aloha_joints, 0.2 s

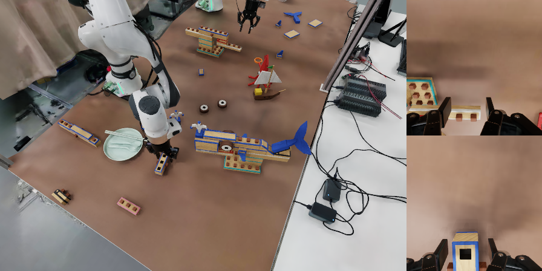R joints -31 23 -2 -130 1 153 -138, 447 -820 28, 0 0 -100, 97 23 0, 59. L joints -66 14 24 -130 -48 149 -95, 423 121 134, 0 -38 -92, 100 4 -2, 52. Camera 838 -1160 901, -28 50 -82, 88 48 -1
[-1.146, 0.239, 0.420, -2.268, -0.831, 2.603, -1.653, 0.59, -0.544, 0.405, -0.039, -2.264, 0.026, 2.663, -2.404, 0.67]

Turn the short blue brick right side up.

[-1.146, 0.239, 0.420, -2.268, -0.831, 2.603, -1.653, 0.59, -0.545, 0.393, -0.039, -2.274, 0.026, 2.661, -2.409, 0.67]
